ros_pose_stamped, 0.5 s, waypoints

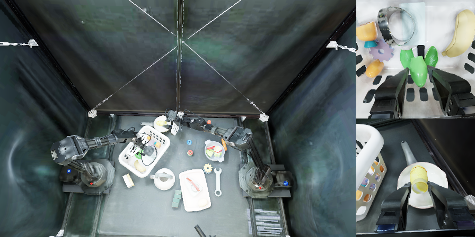R 334 83 62, 25 80 -54, 95 -31 -2, 29. L 161 226 56, -2 -6 -100, -86 51 -1, 33. Camera -228 1 1248, 45 0 -89, 2 -100 1
right_pose: {position: {x: 0.3342, y: 0.0835, z: 0.0623}, orientation: {x: -0.713, y: -0.512, z: -0.381, w: 0.290}}
right_gripper: {position: 0.0294}
left_pose: {position: {x: 0.1613, y: 0.2260, z: 0.0556}, orientation: {x: 0.493, y: -0.870, z: 0.021, w: 0.025}}
left_gripper: {position: 0.0326}

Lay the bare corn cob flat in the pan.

right_pose: {position: {x: 0.3358, y: 0.0856, z: 0.0714}, orientation: {x: -0.708, y: -0.512, z: -0.389, w: 0.293}}
right_gripper: {position: 0.0000}
left_pose: {position: {x: 0.1563, y: 0.2316, z: 0.0471}, orientation: {x: 0.489, y: -0.872, z: 0.011, w: 0.025}}
left_gripper: {position: 0.0476}
